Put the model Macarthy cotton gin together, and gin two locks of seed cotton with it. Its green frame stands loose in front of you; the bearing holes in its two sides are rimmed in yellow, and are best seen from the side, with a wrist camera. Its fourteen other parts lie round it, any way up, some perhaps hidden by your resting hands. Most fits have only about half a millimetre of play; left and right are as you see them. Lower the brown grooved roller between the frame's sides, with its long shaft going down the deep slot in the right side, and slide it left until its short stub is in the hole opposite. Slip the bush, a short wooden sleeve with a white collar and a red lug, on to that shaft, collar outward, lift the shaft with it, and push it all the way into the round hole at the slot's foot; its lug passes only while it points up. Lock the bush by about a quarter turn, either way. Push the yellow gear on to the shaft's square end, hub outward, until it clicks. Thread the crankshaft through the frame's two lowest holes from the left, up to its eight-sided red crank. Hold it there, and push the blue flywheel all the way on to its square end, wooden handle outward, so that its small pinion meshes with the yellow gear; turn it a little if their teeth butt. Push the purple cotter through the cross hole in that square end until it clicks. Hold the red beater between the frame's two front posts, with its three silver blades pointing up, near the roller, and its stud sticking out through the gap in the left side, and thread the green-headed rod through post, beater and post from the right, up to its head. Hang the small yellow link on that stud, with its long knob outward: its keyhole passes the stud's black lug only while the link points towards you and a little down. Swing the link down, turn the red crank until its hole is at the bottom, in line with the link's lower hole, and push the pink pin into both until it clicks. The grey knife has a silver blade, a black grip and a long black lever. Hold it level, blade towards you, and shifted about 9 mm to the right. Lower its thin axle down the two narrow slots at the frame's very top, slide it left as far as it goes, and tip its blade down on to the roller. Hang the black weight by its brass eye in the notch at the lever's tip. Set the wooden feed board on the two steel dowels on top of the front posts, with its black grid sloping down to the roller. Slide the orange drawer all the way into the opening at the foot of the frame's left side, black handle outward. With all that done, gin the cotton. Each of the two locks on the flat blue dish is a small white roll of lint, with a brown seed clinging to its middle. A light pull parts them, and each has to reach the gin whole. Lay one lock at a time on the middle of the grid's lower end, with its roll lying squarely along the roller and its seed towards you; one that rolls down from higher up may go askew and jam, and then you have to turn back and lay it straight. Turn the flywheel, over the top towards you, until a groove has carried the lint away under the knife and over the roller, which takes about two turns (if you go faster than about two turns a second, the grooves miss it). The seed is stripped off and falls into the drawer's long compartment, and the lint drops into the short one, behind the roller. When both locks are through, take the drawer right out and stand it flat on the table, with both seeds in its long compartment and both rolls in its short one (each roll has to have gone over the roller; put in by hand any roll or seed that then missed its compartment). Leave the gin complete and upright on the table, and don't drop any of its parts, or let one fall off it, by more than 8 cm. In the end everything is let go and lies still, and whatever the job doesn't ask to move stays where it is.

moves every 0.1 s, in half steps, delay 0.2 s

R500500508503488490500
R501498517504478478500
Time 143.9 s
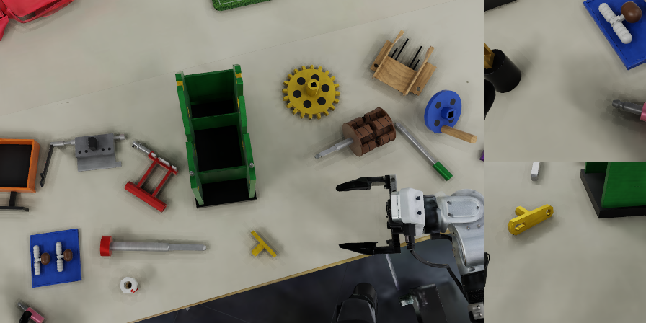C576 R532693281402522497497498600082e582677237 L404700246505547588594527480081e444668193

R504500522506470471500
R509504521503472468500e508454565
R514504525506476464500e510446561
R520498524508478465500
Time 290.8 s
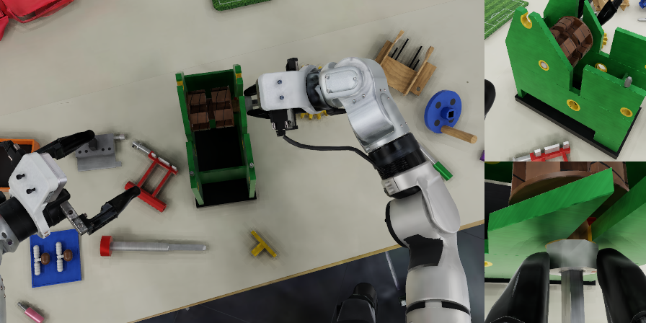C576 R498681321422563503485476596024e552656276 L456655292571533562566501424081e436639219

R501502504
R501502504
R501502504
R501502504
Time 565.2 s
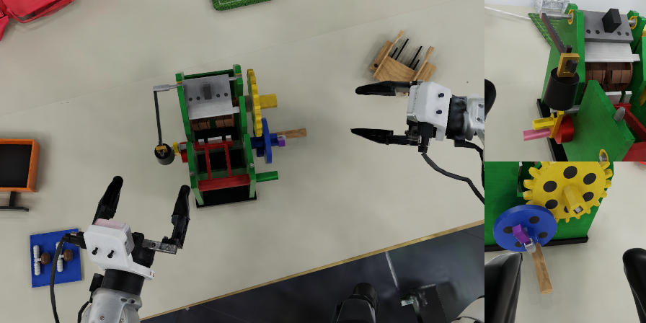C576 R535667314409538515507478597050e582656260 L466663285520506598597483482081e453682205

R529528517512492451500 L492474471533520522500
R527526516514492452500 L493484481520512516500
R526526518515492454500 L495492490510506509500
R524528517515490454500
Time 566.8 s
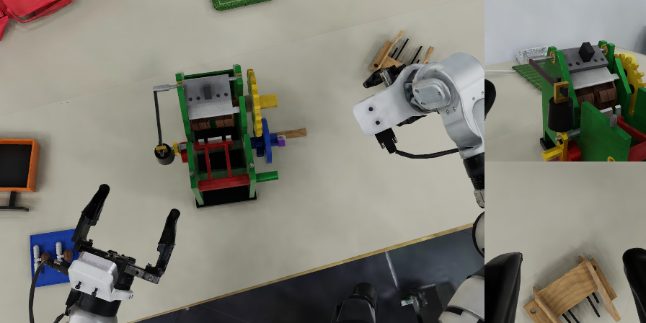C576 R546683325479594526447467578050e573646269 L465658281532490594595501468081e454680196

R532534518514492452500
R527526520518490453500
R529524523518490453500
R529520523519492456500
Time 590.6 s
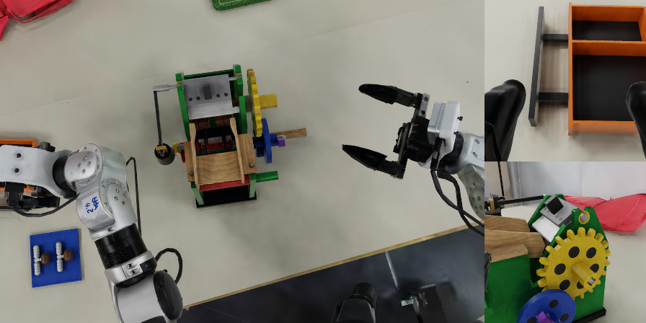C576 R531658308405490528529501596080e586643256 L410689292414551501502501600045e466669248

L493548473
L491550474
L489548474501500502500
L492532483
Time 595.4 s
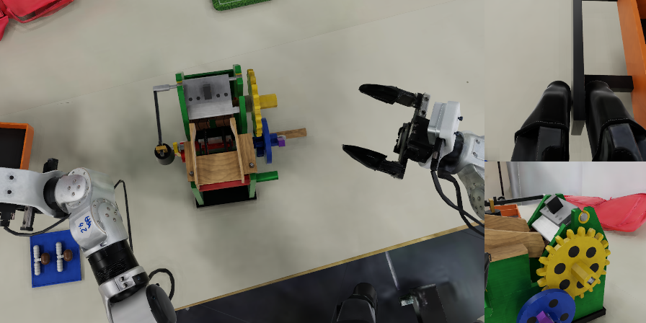C576 R531658308405490529529501596081e586643256 L406697291413548507507499600005e464673244

L535486531504526516495
L542500527502532513495
L552506529502542513495
L551502531503546511495
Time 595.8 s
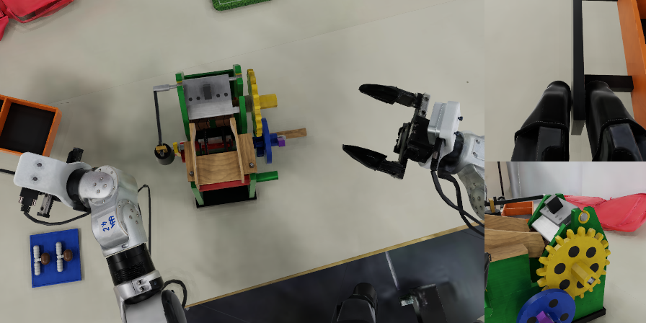C576 R531658308405490529529501596081e586643256 L412696296412542521523499597005e467677242

L548502530504548507495
L546504528503548505495
L541506522501546502495
L538508519500546500495
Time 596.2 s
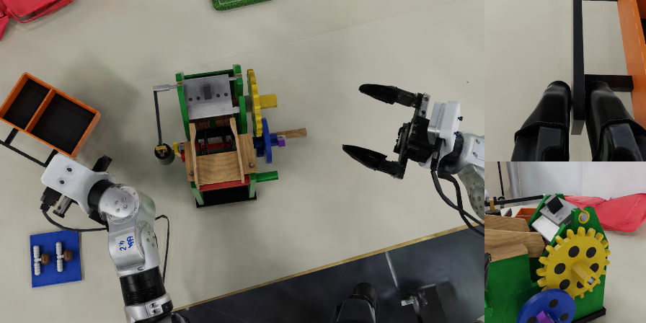C576 R531658308405490529529501596081e586643256 L421699300420536547551500586005e468683234

L537510515498546499495
L537510510497546497495
L536512504495544496495
L537512500493544494495
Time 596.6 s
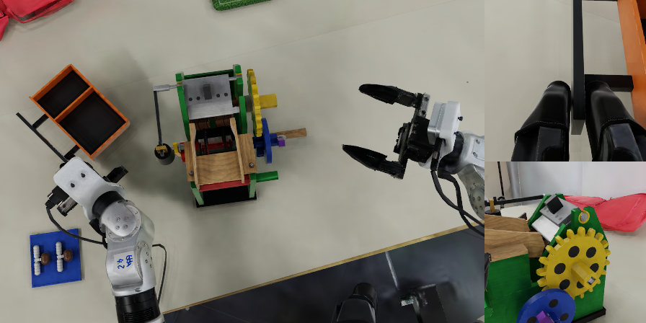C576 R531658308405490529529501596081e586643256 L427700303436536567573503568005e464685227

L537512494493544494495
L538512490491544493495
L540514484490542493495
L537512481490538491495
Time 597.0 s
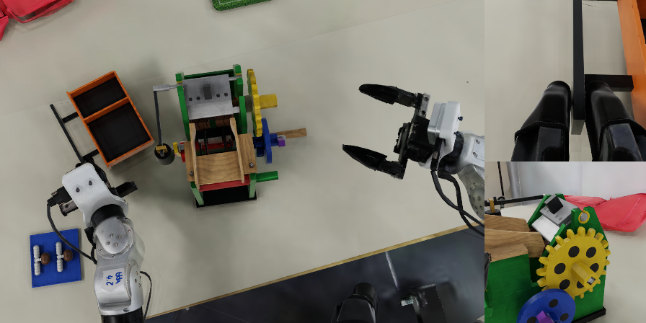C576 R531658308405490529529501596081e586643256 L434703302457541580589504546005e460685221

L525508484494526492495
L519506485494520492495
L515506485495518495495
L511506484493516494495
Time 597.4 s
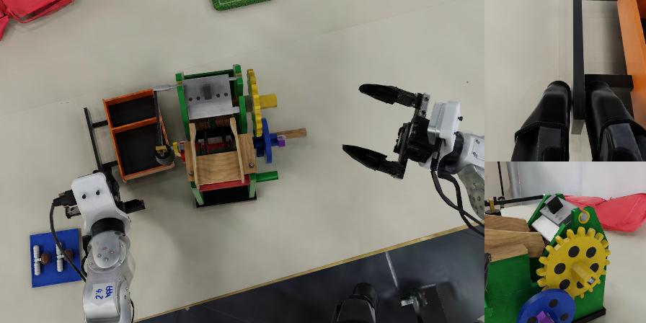C576 R531658308405490529529501596081e586643256 L440704300475547585596504526005e455683217

L510506486495514495495
L503502488497508495495
L502498492
L501492498
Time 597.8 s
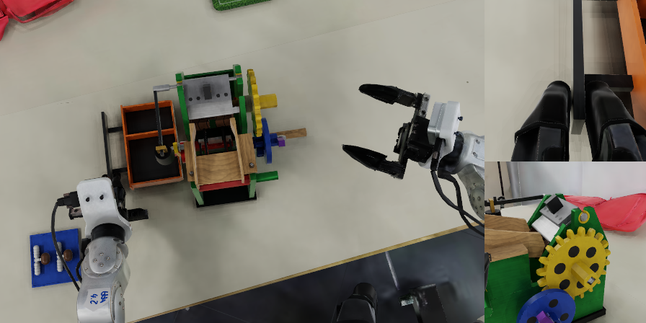C576 R531658308405490529529501596081e586643256 L443706298485550585599503516005e453682215

L502492499
L502492499
L500490500
L494492500
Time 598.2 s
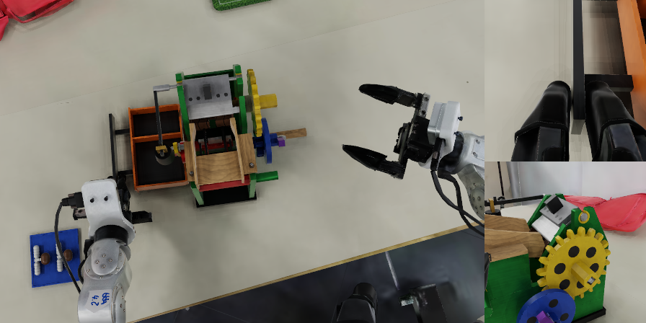C576 R531658308405490529529501596081e586643256 L445705298487551585599503514005e453682215

L492494500
L489494501
L489494501
L490494499
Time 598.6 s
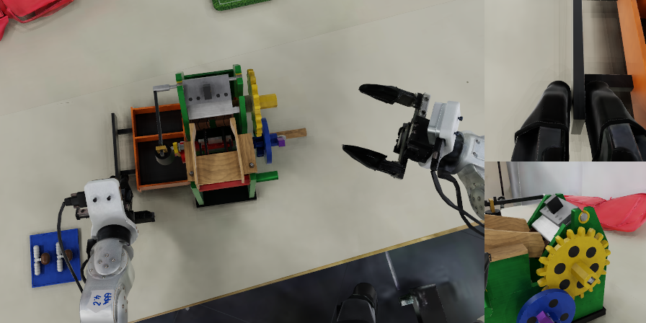C576 R531658308405490529529501596081e586643256 L446705298487551585599502514005e454683215

L490496499
L492498500
L496500499
hold
hold
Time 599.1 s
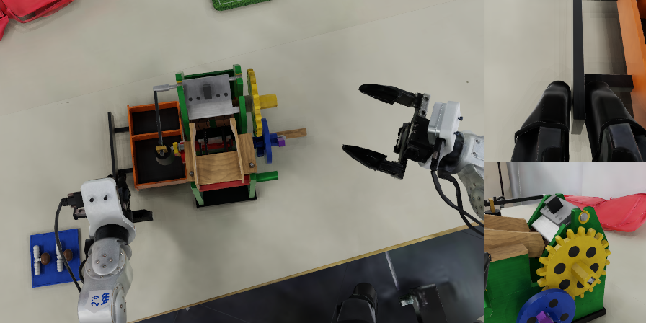C576 R531658308405490529529501596081e586643256 L445704298486550585599501516005e454683215

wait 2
L502504499
L506506500
L506506500
L504504499
hold
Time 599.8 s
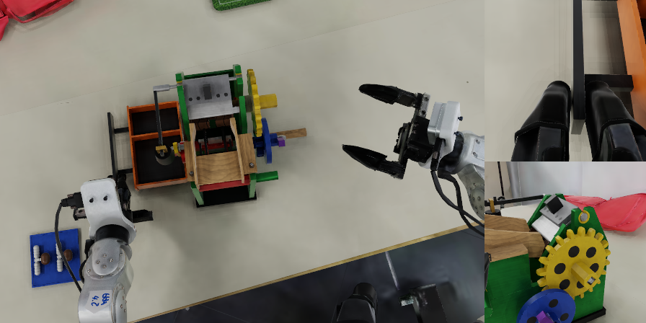C576 R531658308405490529529501596081e586643256 L445705298486550585599501516005e454683215

hold
hold
hold
hold
hold
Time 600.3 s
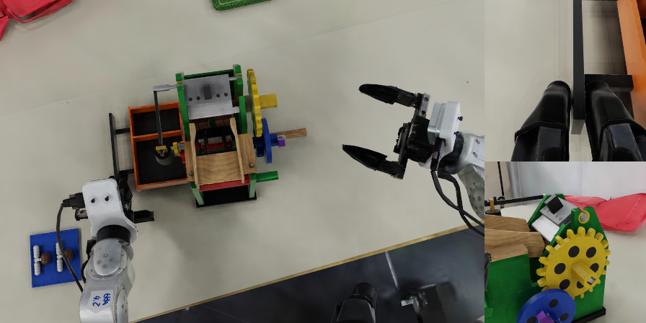C576 R531658308405490529529501596081e586643256 L445705297486550585599501516005e454683215

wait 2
L504498501
L506498502
L508500502
L508500502
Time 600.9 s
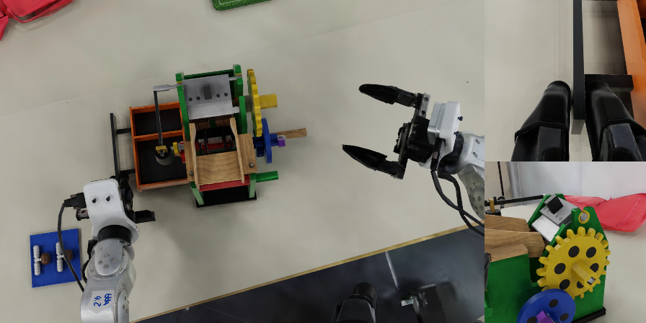C576 R531658308405490529529501596081e586643256 L446705298486550585599501516005e454683215

L508500502
L508498502500502500495
L507498504
L505500504
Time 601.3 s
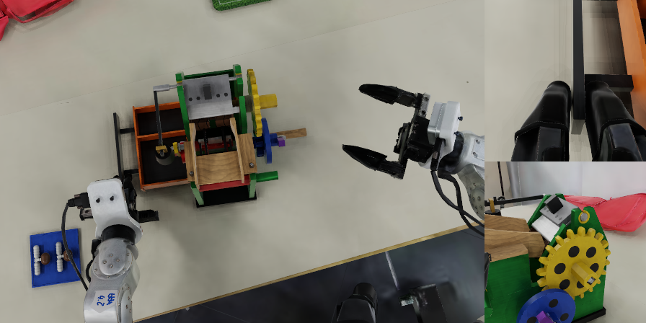C576 R531658308405490529529501596081e586643256 L447705298486550585599500516005e455683215

L505502504
L503504503
L503506503
L506508502
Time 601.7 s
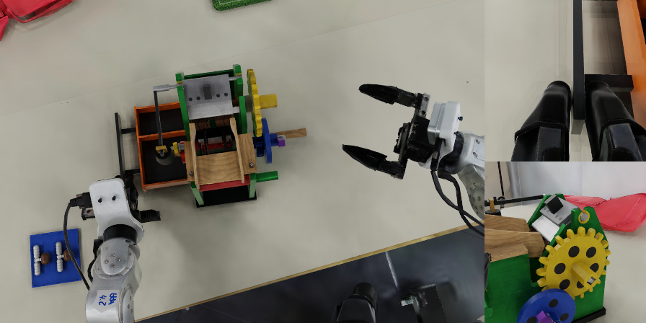C576 R531658308405490529529501596081e586643256 L448705298486550585599501516005e455684215

L508506502
L506502502
L506500500
L510498501
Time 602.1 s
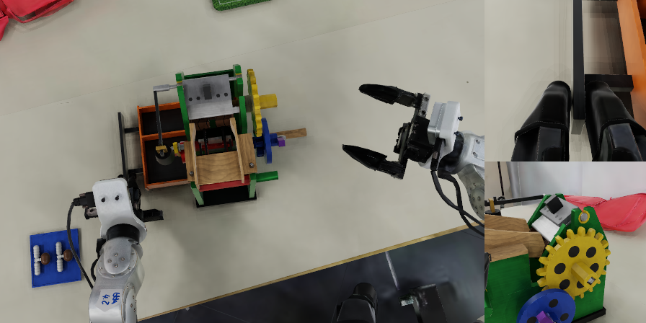C576 R531658308405490529529501596081e586643256 L449706298486550586599500516005e456684215

L508498500
L506500502
L504500501
hold
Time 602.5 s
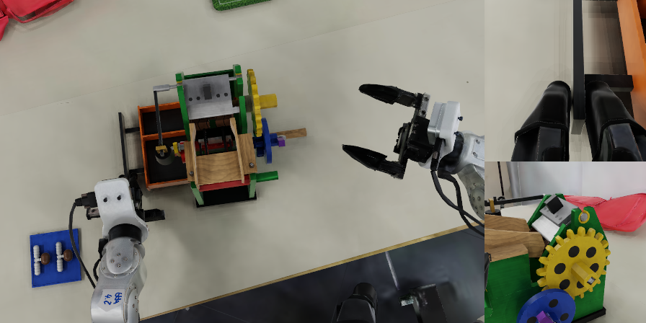C576 R531658308405490529529501596081e586643256 L449706298486550585599501516005e456684215

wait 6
L512500503
L520500504
L527500506
L531500507
L529500506
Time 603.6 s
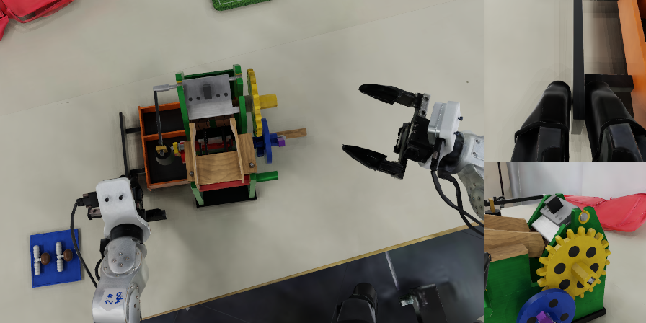C576 R531658308405490529529501596081e586643256 L450706298484550585598502517005e457684215

L531500509
L535500510503506497495
L537498510503506497495
L541496510504508495494
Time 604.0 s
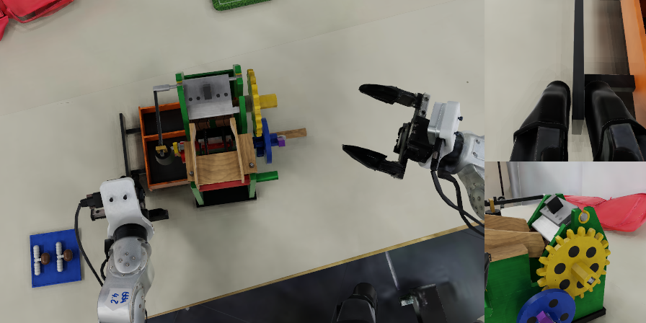C576 R531658308405490529529501596081e586643256 L450706298480550584598505520006e458685216

L545496511504510495494
L547496511504512493494
L546498513504512493494
L544496513503512490494
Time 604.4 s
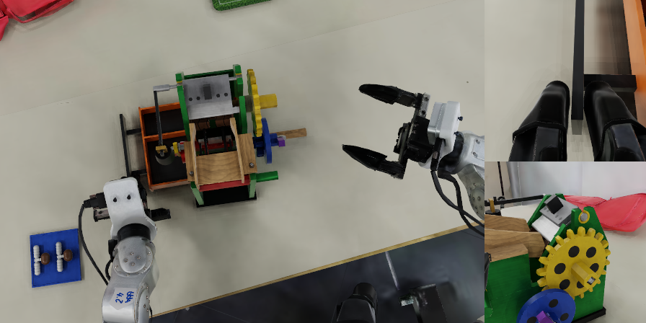C576 R531658308405490529529501596081e586643256 L450706298477550583597507522007e458685216

L544496513503512490494
L542496512505514489494
L542496512505514489494
L542496514505514489494
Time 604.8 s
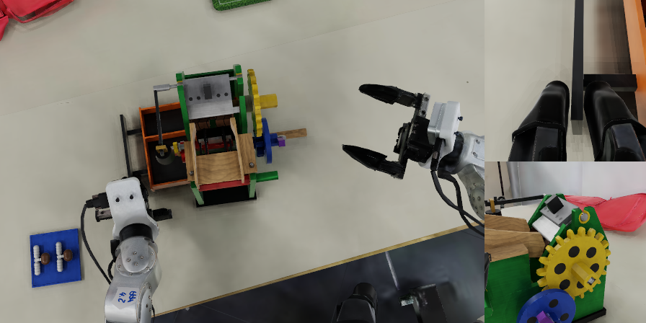C576 R531658308405490529529501596081e586643256 L450706298477551583597508523007e459686216

L542496514505512489494
L542496514505512489494
L540496513505512489494
L540494513505514491494
L540494513505514489494
L540494513505512489494
L540496513505512489494
L500500500500500500494
hold
L504500501
L508500502
L505502505501506496494
L504502509502508494494
L501502511502510494494
L499502512502510492494
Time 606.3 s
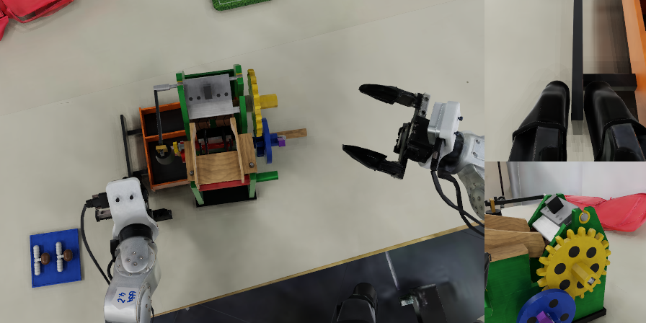C576 R531658308405490529529501596081e586643256 L450707298478551583597508521007e458685216

L501500511502508494494
L506500508502504494494
L509500507
L509500505
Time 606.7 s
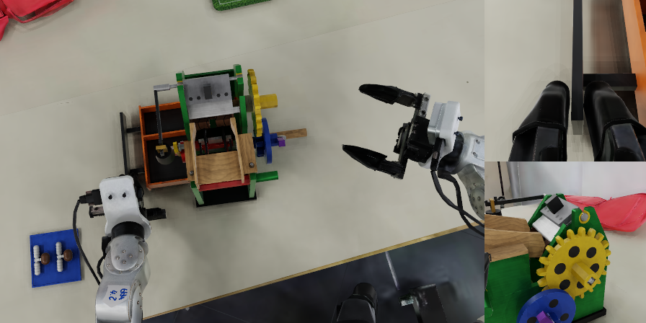C576 R531658308405490529529501596081e586643256 L449707299483551584598506517007e456684216

L509500505
L509498505
L509498505
L509498505
L509498505
L509500505
L509500505
L509498505
L509498505
L511496505
L512494508502504494494
L514496508502504494494
L516496509502504494494
L518498509504504495494
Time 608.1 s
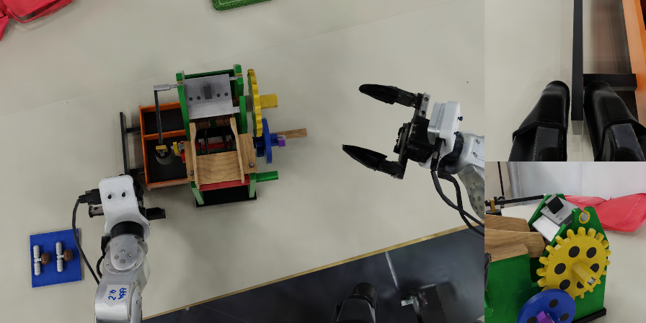C576 R531658308405490529529501596081e586643256 L449707299483552584598506517007e456684216

L521498508504504495494
L521498508504504495494
L517498505504504495494
L517500505504504495494
L517500505504504495494
L517500507504504495494
L516502509504504495494
L516500511504504495494
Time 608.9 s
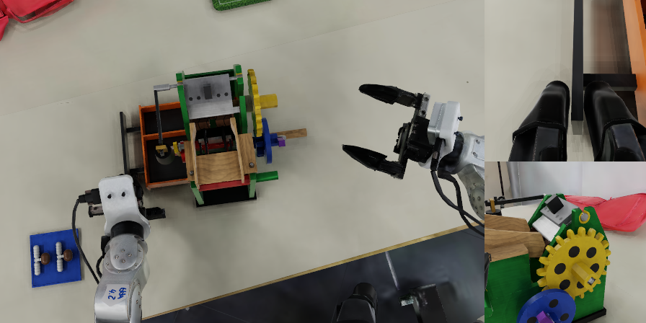C576 R531658308405490529529501596081e586643256 L449707299483552584598506517007e456684217

L515498513503504497494
L517494513503504497494
L518492511503504497493
L518490509503506497493
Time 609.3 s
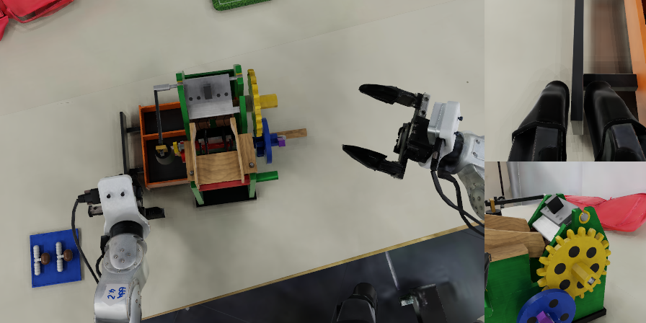C576 R531658308405490529529501596081e586643256 L448707299482552584598506517007e456684217

L519488507504506495493
L521490506504506495493
L524490505504506493493
L522494504504506493493
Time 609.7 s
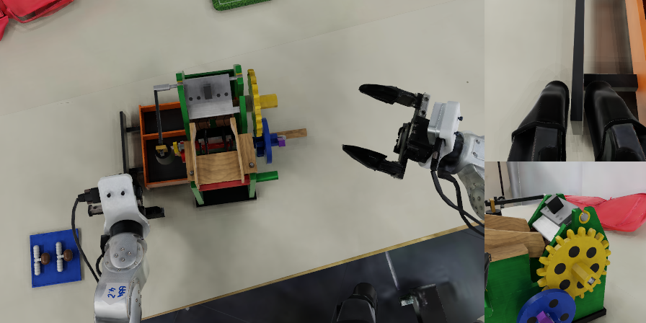C576 R531658308405490529529501596081e586643256 L449707299482552583598506517007e456684217

L520496502504504495494
L502504499502498499495
L502506499502500499495
L499508502500500500495
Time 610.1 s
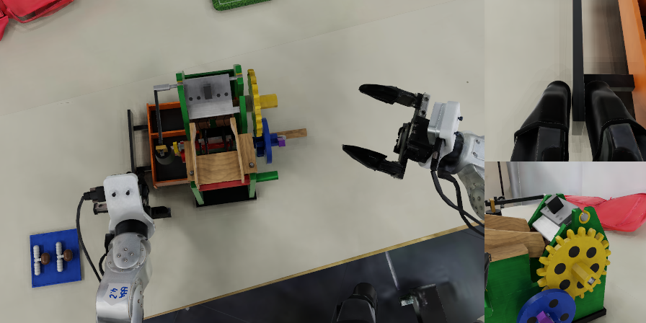C576 R531658308405490529529501596081e586643256 L452706299487551585599503513005e456684217

L499510504
L503508503
L510506503
L516504502
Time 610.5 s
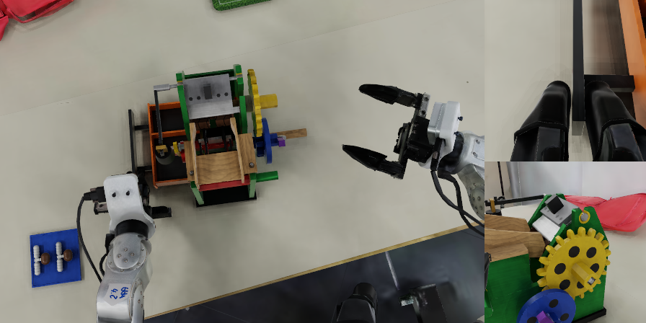C576 R531658308405490529529501596081e586643256 L452707300488551585599502513006e457684217

L520502504
L522500504
L522500504
L526500505
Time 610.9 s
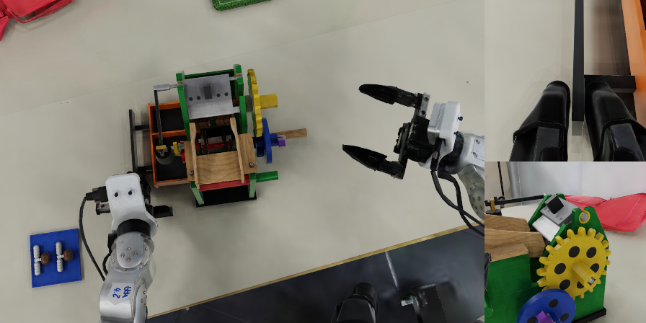C576 R531658308405490529529501596081e586643256 L452706300485551585599504516006e457685217

L527500506
L529498506501502498494
L526498503
L522498504
